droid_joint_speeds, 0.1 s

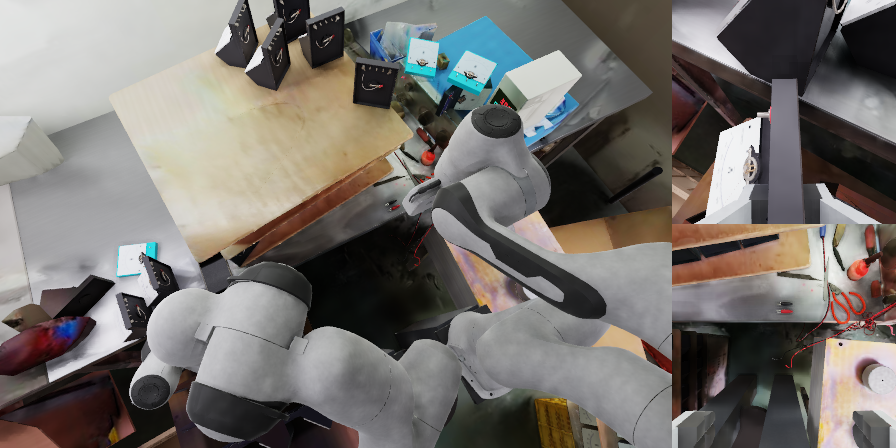R joints 1 -39 0 -159 0 120 46, 327 -138 317, 0 -1 -100, 0 -100 1, 78. L joints 32 39 18 -119 -89 162 146, 340 618 32, 36 18 -92, 48 -88 1, 15. Camera 157 209 1014, 30 -15 -94, -45 -89 0

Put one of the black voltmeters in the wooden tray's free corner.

[0.00, 0.00, 0.00, 0.00, 0.00, 0.00, 0.00, 0.00, 0.05, 0.27, -0.06, 0.18, -0.34, -0.01, 0.31, 1.00]
